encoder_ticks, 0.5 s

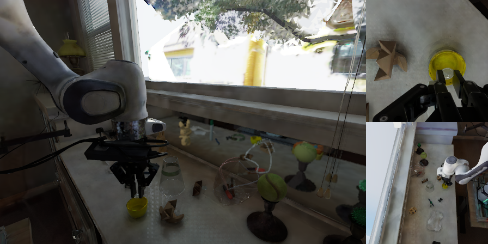R joints 7 -12 -13 -157 -7 146 -40, 387 -38 70, 0 0 -100, -65 76 -1, 18. Camera 208 -444 396, 63 72 -28, 75 -66 -2
2123,1915,1902,261,1969,3706,1594,18

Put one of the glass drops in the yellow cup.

2128,1965,1896,245,1979,3769,1587,0
